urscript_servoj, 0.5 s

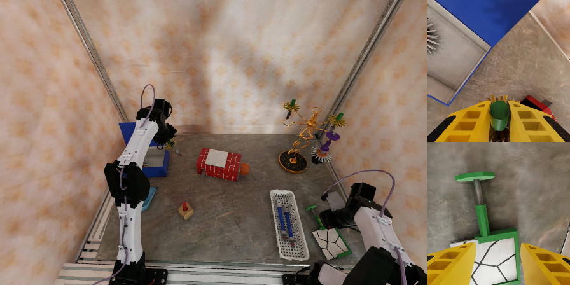R joints -32 69 41 -45 -4 -42, 210 -422 83, 28 -10 -95, 17 -97 15, 45. L joints -1 130 136 -73 -6 -49, 519 275 199, 41 6 -91, 66 -71 25, 16. Camera -86 24 823, 69 3 -72, 4 -100 -1
servoj([-0.5572, 1.2110, 0.7191, -0.7851, -0.0716, -0.7333]) # right
rq_move(131) # right
servoj([-0.0239, 2.2607, 2.3751, -1.2721, -0.0983, -0.8529]) # left
rq_move(211) # left

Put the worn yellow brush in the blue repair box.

rq_move(130) # right
servoj([0.0082, 2.2683, 2.3462, -1.2469, -0.0968, -0.3336]) # left
rq_move(254) # left
